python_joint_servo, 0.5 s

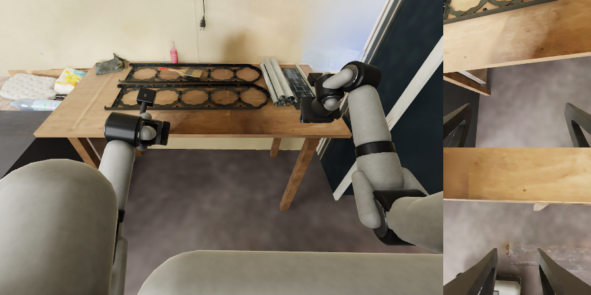R joints -19 8 3 -102 34 89 19, 610 -208 139, 48 4 -88, 6 -100 -1, 38. L joints 5 21 7 -132 8 74 -2, 562 288 130, 74 13 -67, -2 -98 -21, 89. Torso joints 594. Base. Camera 64 58 579, 69 1 -72, 2 -100 0
right.servo_j([-0.328, 0.145, 0.058, -1.788, 0.594, 1.560, 0.332])
right.gripper.move(0.038)
left.servo_j([0.093, 0.371, 0.115, -2.305, 0.140, 1.289, -0.027])
left.gripper.move(0.089)
torso.move(0.594)
base.move(0.000, 0.000, 0.000)

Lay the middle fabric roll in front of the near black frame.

base.move(0.025, 0.001, 0.000)
